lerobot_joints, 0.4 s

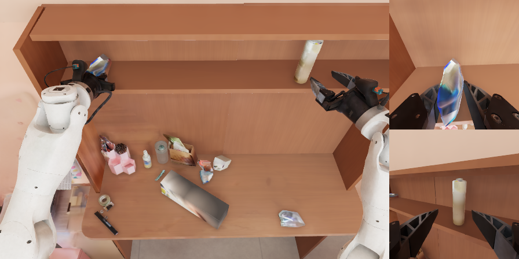R joints 3 -34 57 -65 55 51 31, 598 -369 649, 91 41 -2, 41 -91 0, 69. L joints -31 -52 -3 -56 -106 52 22, 688 284 587, 93 -6 -37, -6 -100 0, 30. Camera -1 -2 1178, 63 -1 -78, -1 -100 1
{"right_j1.pos": 2.7, "right_j2.pos": -34.1, "right_j3.pos": 57.0, "right_j4.pos": -64.6, "right_j5.pos": 54.6, "right_j6.pos": 51.1, "right_j7.pos": 31.4, "right_grip.pos": 87, "left_j1.pos": -31.0, "left_j2.pos": -51.8, "left_j3.pos": -3.2, "left_j4.pos": -55.6, "left_j5.pos": -106.2, "left_j6.pos": 51.6, "left_j7.pos": 22.3, "left_grip.pos": 38}

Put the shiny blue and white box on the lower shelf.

{"right_j1.pos": 2.7, "right_j2.pos": -34.1, "right_j3.pos": 57.0, "right_j4.pos": -64.6, "right_j5.pos": 54.6, "right_j6.pos": 51.1, "right_j7.pos": 31.4, "right_grip.pos": 88, "left_j1.pos": -31.0, "left_j2.pos": -51.4, "left_j3.pos": -2.9, "left_j4.pos": -55.8, "left_j5.pos": -106.2, "left_j6.pos": 51.5, "left_j7.pos": 22.2, "left_grip.pos": 81}
